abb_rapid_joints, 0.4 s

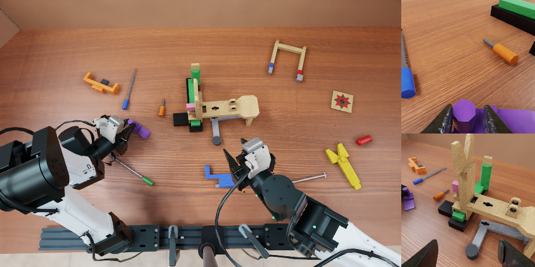R joints 54 40 18 1 22 8, 219 -58 189, 82 47 -34, 50 -87 0, 51. L joints 24 114 23 53 55 34, 345 259 29, 75 -55 -36, -59 -81 0, 26. Camera 62 30 787, 31 0 -95, -1 -100 0
T_ROB_R: MoveAbsJ [54.1,40.2,17.8,1.4,22.2,8.4], vmax, fine, tool0;
T_ROB_R: g_MoveTo 51.4;
T_ROB_L: MoveAbsJ [24.4,114.3,23.0,52.7,55.1,33.6], vmax, fine, tool0;
T_ROB_L: g_MoveTo 26.2;

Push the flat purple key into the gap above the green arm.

T_ROB_R: g_MoveTo 52.2;
T_ROB_L: MoveAbsJ [23.9,115.5,24.0,53.0,53.7,33.1], vmax, fine, tool0;
T_ROB_L: g_MoveTo 25.9;
